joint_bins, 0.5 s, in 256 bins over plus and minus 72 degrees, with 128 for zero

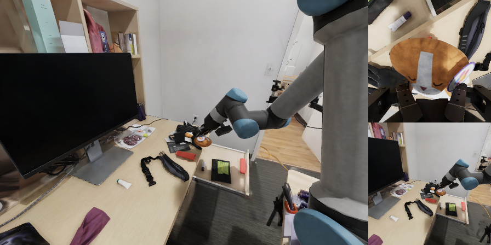R joints -222 -67 128 -174 -68 158, 549 -190 141, 52 4 -85, 22 96 17, 55. Camera 265 376 542, 49 -74 -46, -82 -57 4

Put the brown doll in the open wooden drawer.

106 135 123 127 129 125 47
